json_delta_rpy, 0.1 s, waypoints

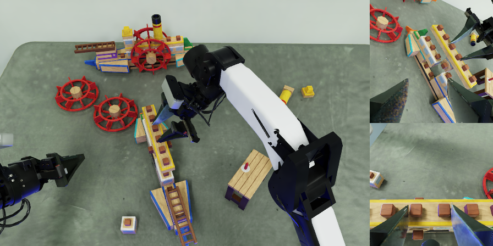R 384 52 150, -25 70 -67, 95 32 -3, 45. L 275 212 208, 69 -51 -51, -20 -81 54, 43. Camera 5 -8 708, 58 0 -81, 1 -100 0

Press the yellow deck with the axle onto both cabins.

{"right": {"position": {"x": 1.4, "y": 4.1, "z": -0.2}, "rotation": {"roll": 1.5, "pitch": -1.3, "yaw": 0.5}, "grip": 0.00}, "left": {"position": {"x": 0.6, "y": -0.4, "z": -0.1}, "rotation": {"roll": -0.3, "pitch": 0.0, "yaw": -0.4}, "grip": 0.50}}
